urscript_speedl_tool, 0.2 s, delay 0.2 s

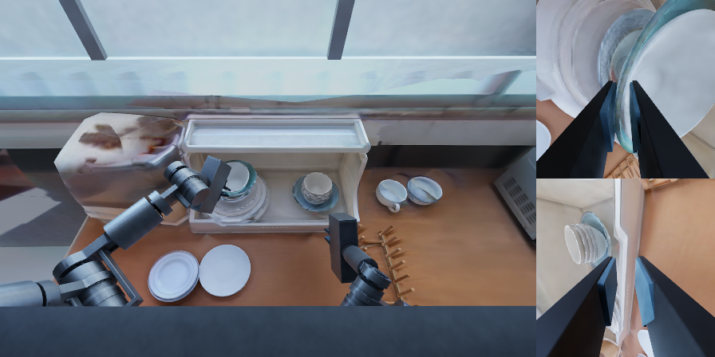R 188 689 333, -5 75 66, 6 66 -75, 17. L -139 686 483, 22 87 43, 38 -49 79, 11. Base. Camera 827, 1 79 62, 100 -1 0

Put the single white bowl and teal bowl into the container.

speedl(in_tool([0.000, 0.000, 0.000, 0.00, 0.00, 0.00]), a=5) # right
rq_move(208) # right
speedl(in_tool([0.002, -0.008, 0.035, -0.02, 0.00, 0.01]), a=5) # left
rq_move(255) # left
set_base([0.000, 0.000, 0.00])
